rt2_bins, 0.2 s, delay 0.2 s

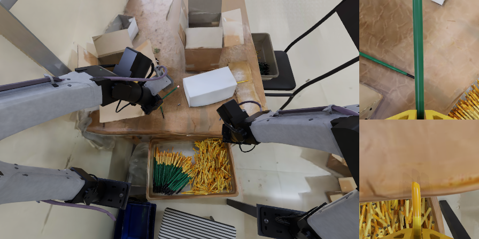R 274 -144 43, 27 -6 -96, -2 -100 6, 4. L 325 155 181, 38 -23 -90, -67 -74 -9, 4. Camera 54 -3 653, 40 13 -91, 15 -99 -8

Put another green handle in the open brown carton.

0 103 132 109 127 135 172 255 146 162 123 123 129 172 255
